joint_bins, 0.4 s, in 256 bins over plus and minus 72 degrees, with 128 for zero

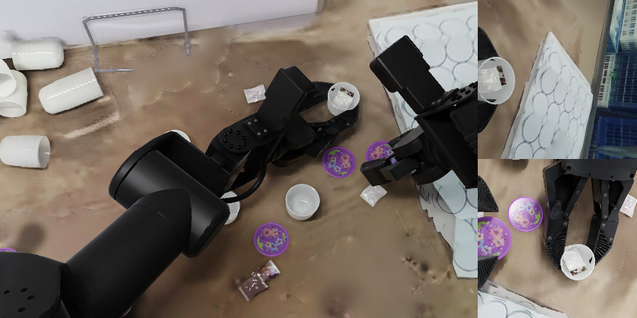R joints -50 -56 63 -106 -100 59 -37, 438 -199 56, 31 16 -94, 47 -88 1, 46. L joints -50 4 -83 -43 47 -4 -15, 547 -169 18, 42 -80 -43, -88 -47 0, 41. Camera 157 61 828, 38 -8 -92, -19 -98 0

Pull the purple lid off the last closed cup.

139 123 129 110 122 118 113 103 128 128 128 128 128 128 128 91
